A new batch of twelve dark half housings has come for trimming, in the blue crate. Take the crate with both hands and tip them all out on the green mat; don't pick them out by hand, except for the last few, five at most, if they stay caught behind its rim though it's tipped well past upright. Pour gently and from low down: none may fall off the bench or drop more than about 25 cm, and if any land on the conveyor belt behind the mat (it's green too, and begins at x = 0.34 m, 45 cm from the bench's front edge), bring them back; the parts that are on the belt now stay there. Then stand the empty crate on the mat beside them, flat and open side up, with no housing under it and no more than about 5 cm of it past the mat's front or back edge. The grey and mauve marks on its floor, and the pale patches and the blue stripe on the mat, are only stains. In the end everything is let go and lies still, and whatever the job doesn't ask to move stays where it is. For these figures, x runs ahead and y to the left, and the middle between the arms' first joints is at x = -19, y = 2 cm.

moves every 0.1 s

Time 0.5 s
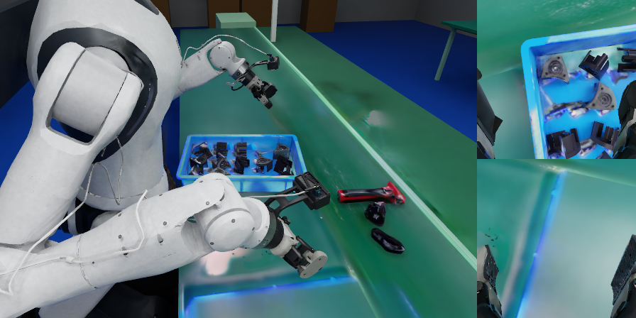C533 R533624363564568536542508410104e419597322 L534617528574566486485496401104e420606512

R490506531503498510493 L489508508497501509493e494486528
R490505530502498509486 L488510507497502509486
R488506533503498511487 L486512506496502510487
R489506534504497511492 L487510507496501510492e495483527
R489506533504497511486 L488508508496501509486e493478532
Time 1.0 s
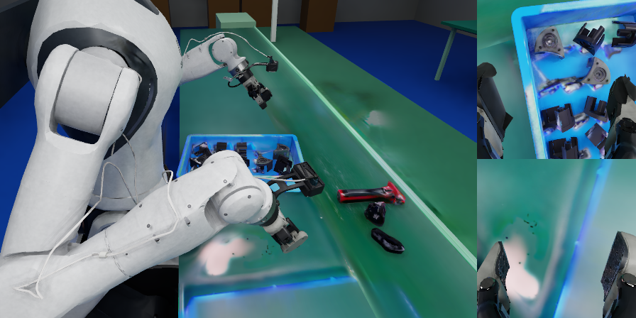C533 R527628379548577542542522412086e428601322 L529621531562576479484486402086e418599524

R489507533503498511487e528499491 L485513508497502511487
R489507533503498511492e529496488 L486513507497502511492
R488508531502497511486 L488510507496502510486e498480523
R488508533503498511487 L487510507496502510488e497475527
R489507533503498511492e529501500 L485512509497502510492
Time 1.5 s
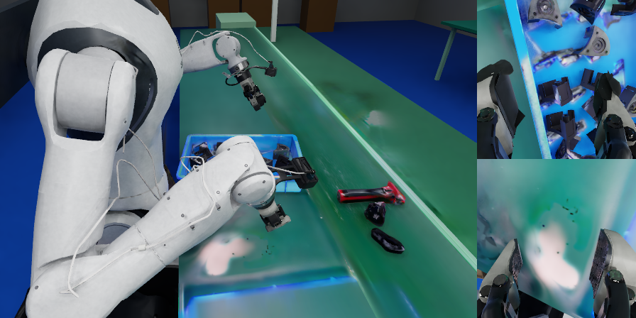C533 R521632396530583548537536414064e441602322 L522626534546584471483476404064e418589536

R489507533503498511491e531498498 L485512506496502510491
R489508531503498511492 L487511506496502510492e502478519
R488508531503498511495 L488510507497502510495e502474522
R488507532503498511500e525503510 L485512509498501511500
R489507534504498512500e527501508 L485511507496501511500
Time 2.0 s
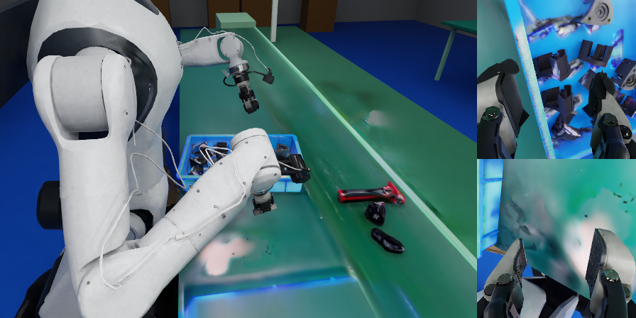C533 R514636412511584554530549418057e454604325 L515632537529588464485467407056e420581543

R490508530503498511500 L487510506496502510500e508481513
R490508531503499511500 L488509507496502509500e508478515
R487508533503498512500 L485511509497502510500
R488507532503498511500e521501513 L486511508496502510500
R488507532503499512500e522499511 L488509506496502510500e513484509
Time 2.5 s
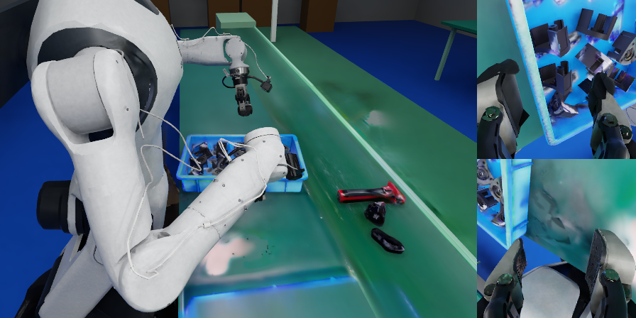C533 R508640428492581559521559422057e463607334 L508637540512589455488457411056e425574547

R489509531503498511500 L487509507496501510500e514477512
R489508532503498511500 L487510509497501510500
R488508532503499512500e514502520 L486511509497502510500
R488508532503499512500e515501519 L487510508497502510500
R490508528502498510500 L487509509498502510500
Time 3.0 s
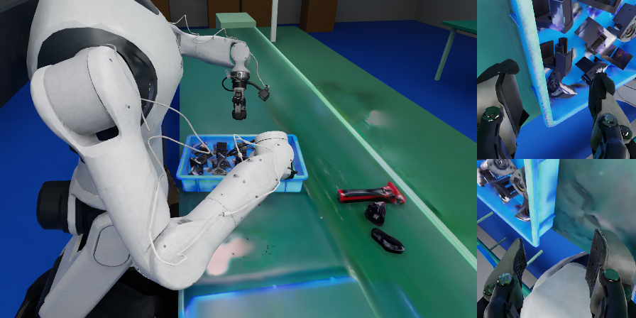C533 R502644444474574563509566426057e470608343 L501642543496586449494449415056e433565551

R494505518502499506500 L492505507499501506500
R495504515502499505500 L494504506499501505500
R494504515501500506500e510497507 L493504504498501505500
R494503515501500506500e511496505 L493504505499501505500
R497504510500499504500 L495503505499500504500
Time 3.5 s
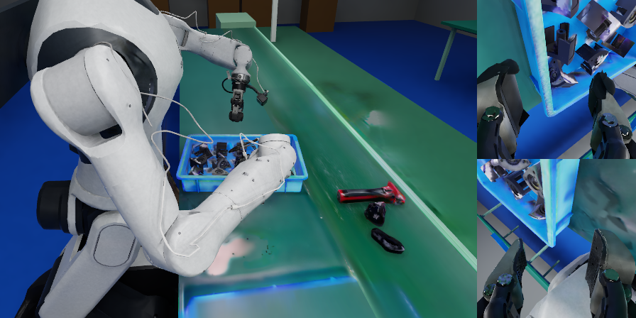C533 R499646452466568564503569428057e474608349 L498644545487583446497445416056e440560552

R497503509501499503500 L496503504500500503500
R497502508 L496502503500501502500
R497502506501500502500 L497502501499501502500
R497502506501500503500e508496500 L497502501
R498502506e509495499 L498502501500501502500
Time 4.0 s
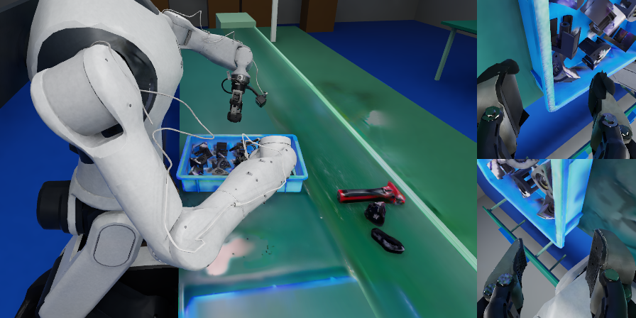C533 R498647456462565566500571430057e475608351 L496645546484582445498445417056e443558552

R500503503499499501500 L498501501499500502500
R499502503 L498501501
R499500502 L498501502
R499500501 L500501500
hold
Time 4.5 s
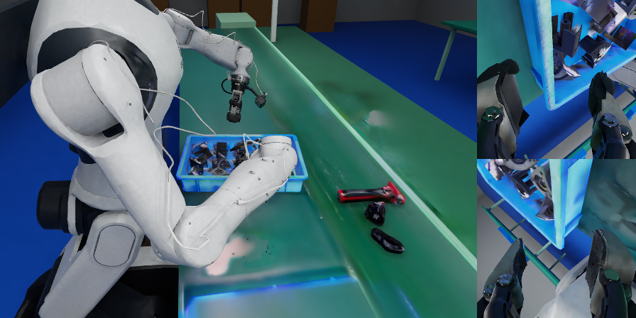C533 R498648457461565565500571429057e476608353 L496646546483582445499444417056e444558551

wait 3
R497511510 L499513496
R493521520 L498526493
R492520518 L495525494
R491520518 L494524492e508505496
R491522520 L495526489e508505496
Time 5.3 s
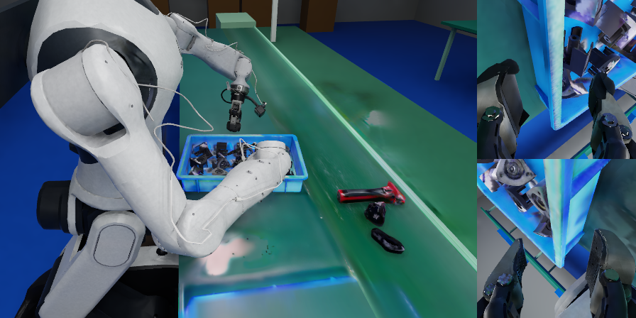C533 R495656466462565565500571429057e475609359 L495656542484582445499444417056e447561550

R490516515 L494518491
R491512511 L495513492
R492513512 L495514491
R493509509 L495511492
R497504503500500501460 L497505496500501501460
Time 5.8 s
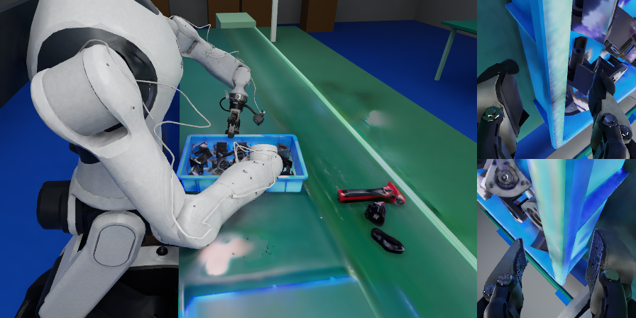C533 R491662471461565565500571429050e474610365 L494663538483582445499444417050e448563549

R500501500500500500460 L498501500500501501460
R500500500500500500460 L499501500500500501460
R500500500500500500476 L499500500500500500476
R500500500500500500478 L499500501500500500481
R500500500500500500478 L500501500500500500481
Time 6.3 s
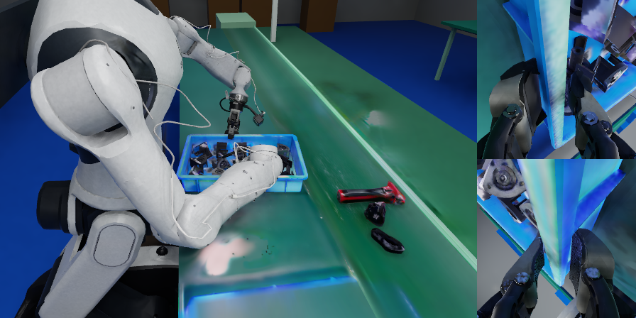C533 R491662471461565565500570429023e474610365 L494663538482581445499443418021e447563549

R500500500500500500478 L500500500500500500481
R501492500500500498490 L500492501500500498490
R501484500500500496490 L501485501500500496490
R501479502501500495479 L502480502500500495490
R502477503502500495480 L504478502500500495490
R501485502502499497480 L503486502500500497490
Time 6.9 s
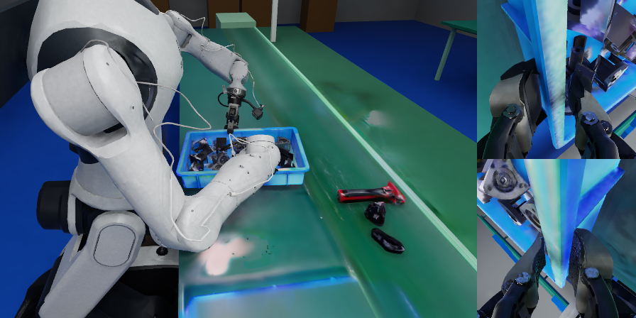C533 R492656471466568565503570428021e474610363 L493656538487582444496443418020e443559552

R500493501 L503494501
R500496501 L503498501
R500496501 L502498501
R500496501 L502498501
R500496501 L502498501
R500497502 L502498501
R499497501 L501498501
R499498501
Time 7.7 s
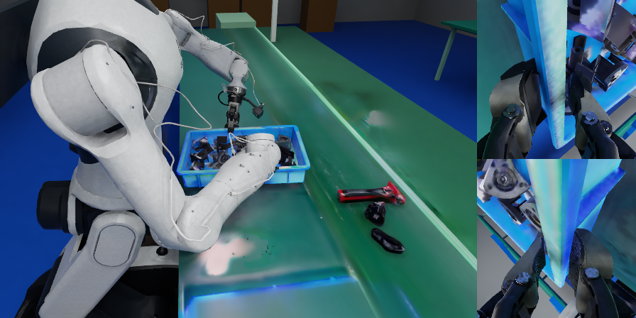C533 R492655471466568565504570429021e474610362 L494655538487582444495443418020e442558552

R499498501
hold
hold
R504495488501500498490 L504493488502499497490
R509491476502500495490 L508486476503499495490
R510493476502500495482 L507485474501500495490
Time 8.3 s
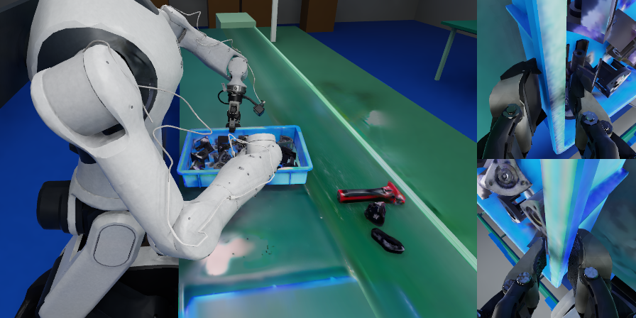C533 R494652466468567567508572431019e474609357 L496652533492584447495447416021e438554554

R512495474501500495482 L508486472501501495490
R514495470501500495482 L509485468501501495490
R515495470501500495490 L511484468501501495490
R516496470501500495490 L511486468501501495490
R518497468501500495490 L513487466501501495490
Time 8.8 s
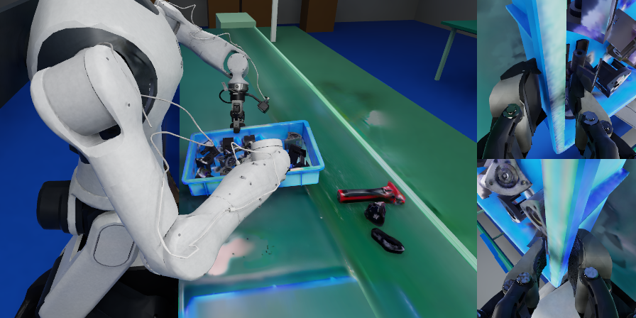C533 R500648452472567569515574434019e473607345 L501646520500587450491450414021e434550555

R519496466501501496490 L514487464501501495490
R513499477 L509491475500501497490
R515500477500501497490 L510493476500501497490
R520499472500500496490 L514493470500500497490
R524498467500500496490 L518490465500501496490
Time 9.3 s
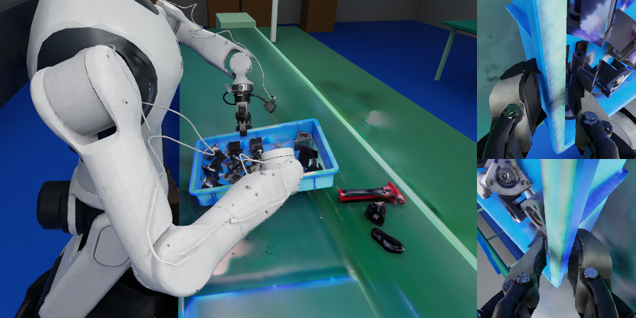C533 R507645439475567570520574436019e473604335 L508642506505588452490453412021e436551554

R517499476500501497490 L513492475500501497490
R518500476499501497490 L513493475500501497490
R521500472500501497490 L516493470500501497490
R526499468500501496490 L521491466500501496490e514514494
R519500476499501497490 L514493475500501497490e509512496
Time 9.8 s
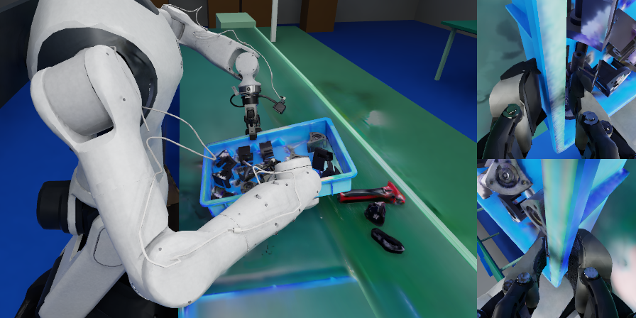C533 R516643427478567571525574438019e473599328 L516638494510588454487455412020e442555553

R519500476499501497490 L514494475500500497490
R523500472500501497490 L517493471500500497490
R528498468500501497490e508484485 L522491467500501495490
R521499477500501498490e508485487 L516492476500501496490
R521500477500501497490 L516493476501501497490
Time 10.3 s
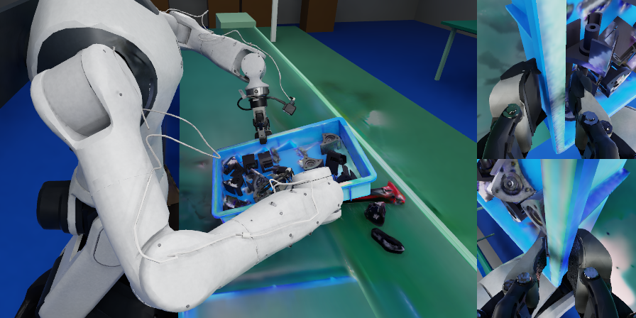C533 R525642416481566572529574440019e476594323 L524636483515588455486457411021e449559550

R524501474500501497490 L519493472501501497490
R528499469500501497490 L522491468501501496490
R521500478 L516493477500500497490
R521501478500501498490 L516493476500501497490
R525501474501501497490e510486494 L520493473501500497490
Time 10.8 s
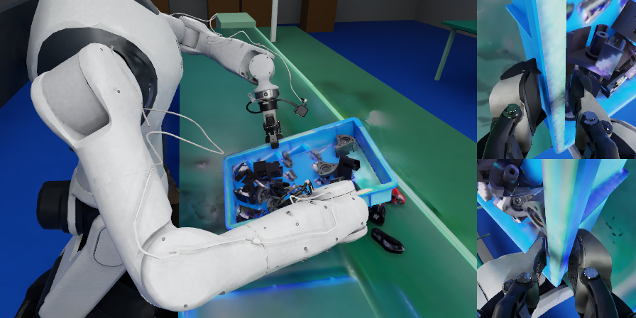C533 R535641405483565574533574442019e478591321 L533633471519589458485460409021e459562544

R530500470501501497490e512484494 L524491468501500497490e525513480
R522501477 L516494476e517511485
R522501478500501498490 L516495477501501498490
R526502475501501498490 L520494474502501498490
R530501471501502498490 L525492470501501497490
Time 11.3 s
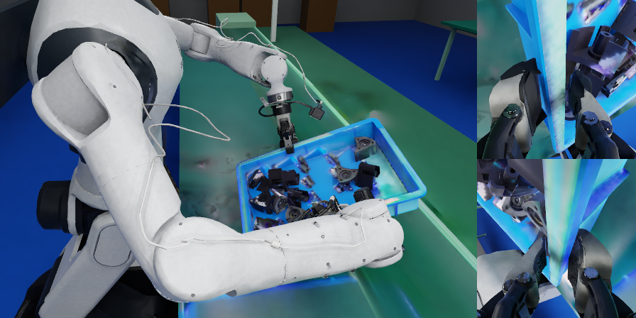C533 R546640393484564576537575445019e484587322 L543630459523589461484464408020e469565536

R522501480e512488500 L518494479
R524500481500502498490e514486501 L519495480501500497490
R530500478500501496490 L523495477502500496490
R534499475501502496490 L528493474502501495490
R524500482500502497490 L519495482501501497490
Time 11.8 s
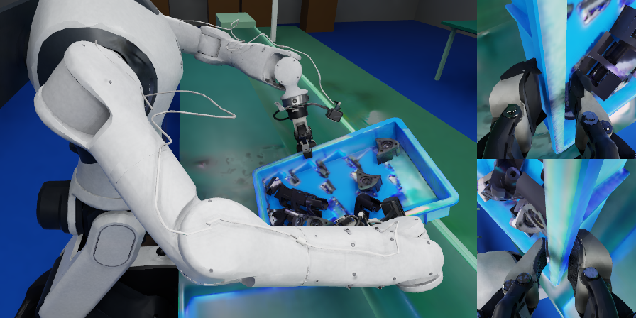C533 R558640384488562577541574447019e492582326 L555628450528589463483467407020e478566526

R527498488499503495490 L522496488500502494490e509505485
R535496490499504491490e517486509 L530496491500502491490e507507485
R539495489499504490490e519483511 L535496490499502490490
R526497491499503494490 L521497491499502494490
R525494494498504490490 L520499495498502490490
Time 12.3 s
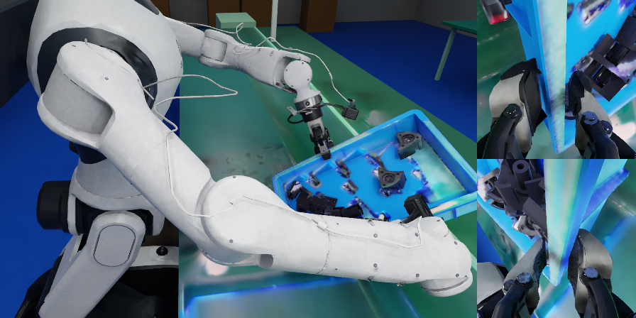C533 R572638381499564577549567445019e497578329 L568627447539584462476470408020e481568520

R532492494496505484490 L527501497496503483490
R525489495496504481490 L520502497495503481490
R515490496497504481490 L509502498496503482490
R508493496497503482490 L503503497497503483490
R507494496498503482490 L502503496497503483490
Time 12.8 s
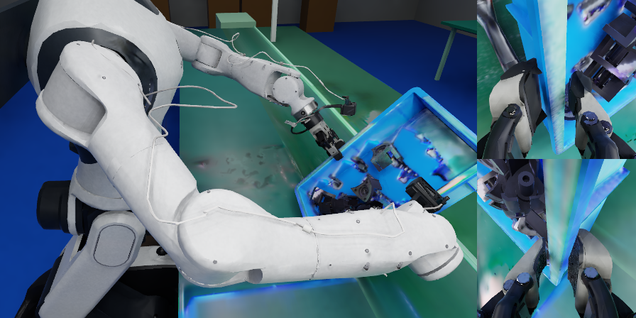C533 R581633381524564573565545439019e491577321 L577627448563564456463475411020e476574523

R506496496498502483490 L501504496498502484490
R506497496499502483490 L500504496499502484490
R502499496500502483490 L496503497500502484490
R497500497500502484490 L492504497500502485490e483517503
R493500496500502484490 L487504496500502485490e482517503
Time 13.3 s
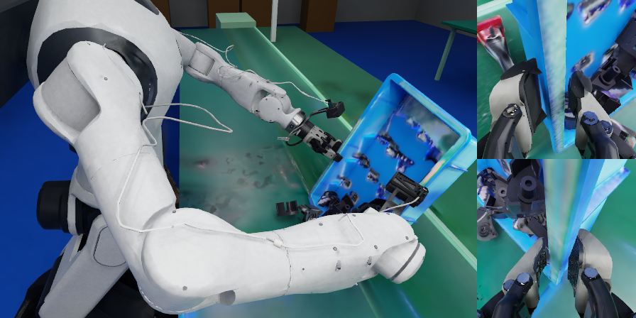C533 R581632381543555572575523438019e482578313 L577627448579542454455488412021e469580526

R492499496501502484490 L486503496500502485490
R488498495502502484490 L483500495500502485490
R485497494502502484490 L479498494501501485490
R481497493501502484490 L475499493501501485490
R478498493501502483490 L472500492501502484490
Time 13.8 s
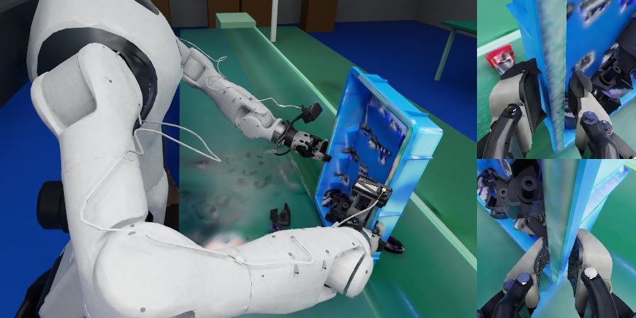C533 R573630381558537572577502437019e471576305 L569626448587518454453504412021e461585528

R476498493502501483490 L470500492501502484490
R475498493502501483490 L470500492501502485490
R473496493502502482490 L468497492502502484490
R472493493502502482490 L467495493502502483490e480513498
R469492493502501481490 L464493492502502483490e479513498
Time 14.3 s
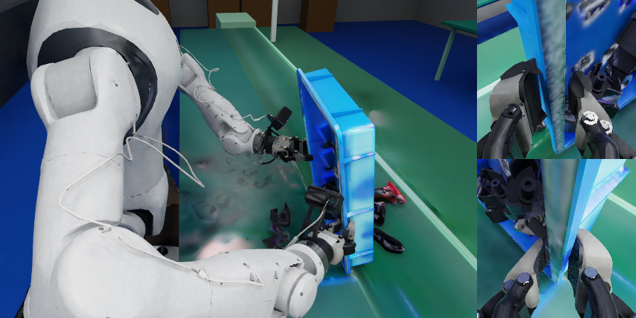C533 R559628379568514572573480435019e462572300 L554622446587491452455523414021e453590528

R466491493502501480490e482498495 L462493493502501483490
R478494495501501488490e487500497 L475497494501501491490
R478494495502501490490 L476496494501502492490
R473486494502501485490 L469487494502502486490
R474490495502501487490 L471491494502501489490
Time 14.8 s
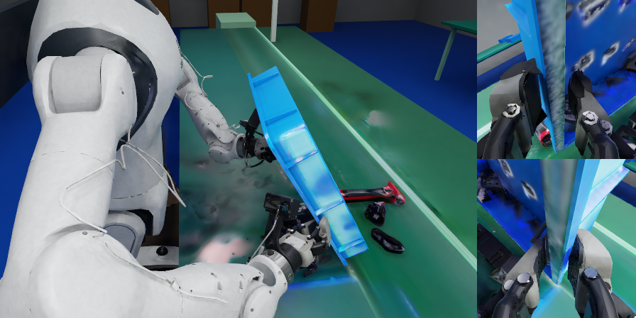C533 R545623378570494571565466432019e456572298 L540617444582472450461536415021e447593528

R474492496502501486490 L472492495502502488490
R472488496502501482490 L470488496502502484490
R480494497501501488490 L479495496502502490490
R484495497501501489490 L483495497502501491490e489507496
R483490498502501486490 L482491497502502488490e487507495
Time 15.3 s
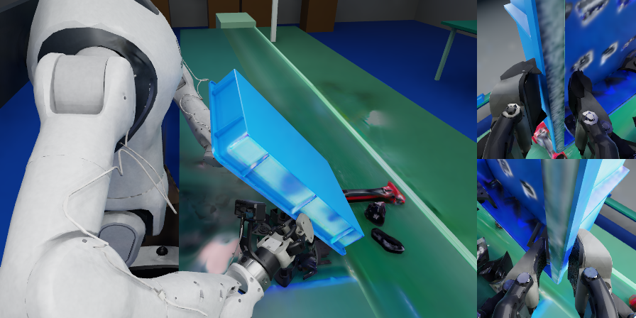C533 R535619377569475568554454429019e453574299 L529611444572456446468548418021e443594528

R483492499502501487490 L483493499501501490490
R486493499502501487490 L487494499501501489490
R489493499501501486490 L489494499501501489490
R491495499501501488490 L492495499502501491490
R493496499501501491490 L494496499501501493490e492507493
